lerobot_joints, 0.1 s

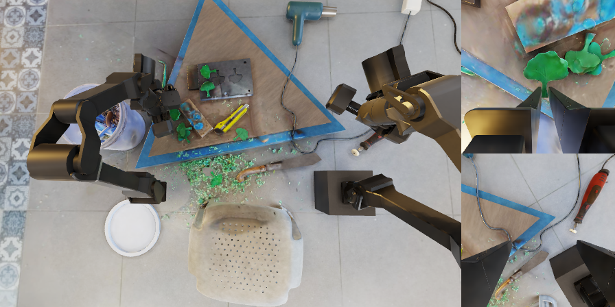R joints 19 69 56 -69 11 48, 210 -271 250, 20 -13 -97, -50 -87 2, 86. L joints -1 102 49 -38 0 71, 267 305 95, -1 0 -100, -95 -30 1, 8. Camera 55 34 796, 10 5 -99, 0 -100 -5
{"right_j1.pos": 19.4, "right_j2.pos": 68.6, "right_j3.pos": 55.8, "right_j4.pos": -68.6, "right_j5.pos": 11.0, "right_j6.pos": 48.4, "right_grip.pos": 100, "left_j1.pos": -1.2, "left_j2.pos": 101.7, "left_j3.pos": 49.2, "left_j4.pos": -38.1, "left_j5.pos": 0.0, "left_j6.pos": 71.5, "left_grip.pos": 9}

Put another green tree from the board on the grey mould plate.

{"right_j1.pos": 19.4, "right_j2.pos": 68.6, "right_j3.pos": 55.8, "right_j4.pos": -68.6, "right_j5.pos": 11.0, "right_j6.pos": 48.4, "right_grip.pos": 100, "left_j1.pos": -6.4, "left_j2.pos": 102.8, "left_j3.pos": 57.8, "left_j4.pos": -45.3, "left_j5.pos": 0.5, "left_j6.pos": 50.8, "left_grip.pos": 4}
